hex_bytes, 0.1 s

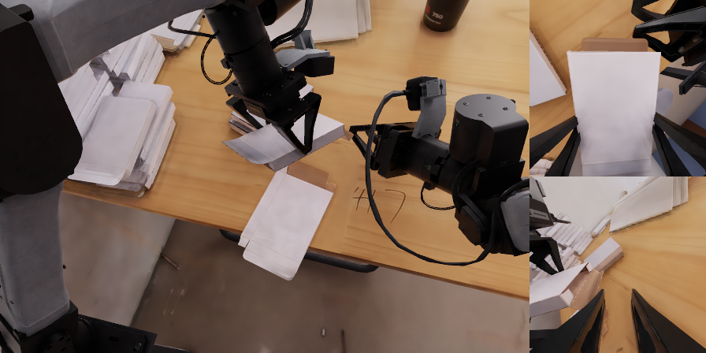R 106 490 326, -61 37 70, 76 53 38, 36. L -17 443 298, 27 90 -34, 61 -43 -66, 86. Camera 558, -9 88 46, 100 10 0

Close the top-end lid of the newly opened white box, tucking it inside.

8007FA7FA7ED80583AA1780080080080080080026C
